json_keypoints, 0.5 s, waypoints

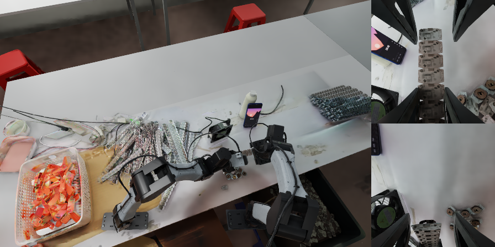R 277 -319 113, 37 7 -93, -90 -23 -38, 53. L 267 -238 96, 45 -76 -46, -87 -25 -43, 30. Camera -88 4 974, 53 0 -85, -1 -100 -1
{"right": {"points": [232.1, -328.3, 224.5, 309.4, -311.1, 127.2, 243.7, -327.9, 99.5]}, "left": {"points": [213.4, -146.0, 151.2, 245.9, -243.8, 84.8, 288.9, -231.5, 106.3]}}

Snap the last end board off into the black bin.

{"right": {"points": [230.8, -326.1, 230.7, 311.4, -309.9, 135.8, 246.3, -327.9, 106.1]}, "left": {"points": [212.8, -145.7, 149.9, 258.2, -239.7, 90.0, 276.3, -234.5, 99.0]}}
